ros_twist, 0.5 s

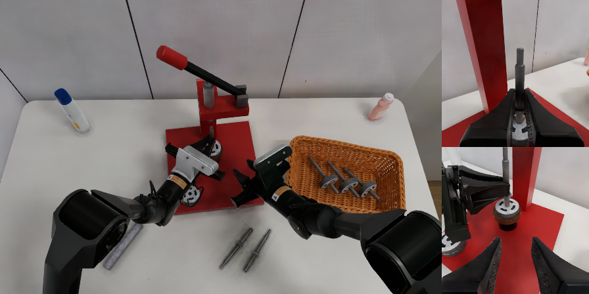R 371 -62 121, 72 52 -46, 59 -81 -1, 36. L 445 23 131, 85 -52 -9, -52 -85 0, 10. Camera 6 5 927, 47 -1 -88, -2 -100 0

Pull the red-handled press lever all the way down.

right_twist: {linear: {x: 0.000, y: 0.000, z: 0.000}, angular: {x: 0.00, y: 0.00, z: 0.00}}
right_gripper: {position: 0.035}
left_twist: {linear: {x: 0.000, y: 0.000, z: -0.001}, angular: {x: 0.00, y: 0.00, z: -0.02}}
left_gripper: {position: 0.030}
